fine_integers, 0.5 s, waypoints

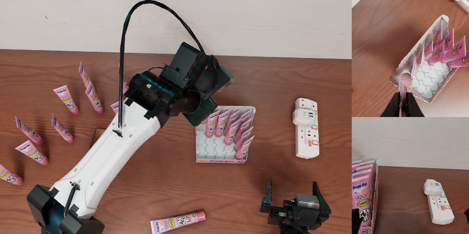R 242 -267 196, 99 -12 -6, -11 -98 15, 96. L 421 -54 264, 39 -42 -82, -77 -64 -4, 4. Camera 75 -4 878, 44 2 -90, 4 -100 0
24206,-26727,19588,21632,322,20133,9560,42131,-5396,26443,25306,-11993,8274,423

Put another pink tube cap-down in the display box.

24207,-26723,19592,21626,319,20150,9560,42734,-5769,23805,25563,-12055,7591,0
